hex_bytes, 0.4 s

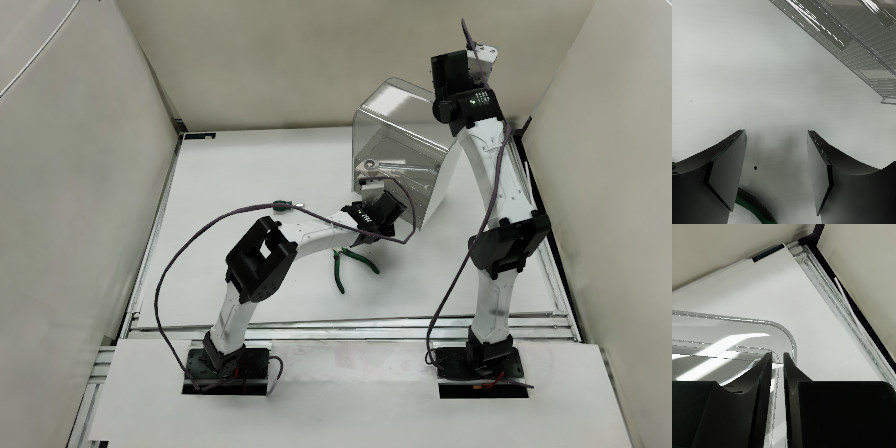R 289 604 679, 51 45 74, 85 -9 -53, 9. L 85 887 537, 12 71 70, 99 -16 0, 50. Camera 956, -2 85 53, 100 3 0

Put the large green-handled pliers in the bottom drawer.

7FB80580280A7F3801E6479169978A96E51F6244BC
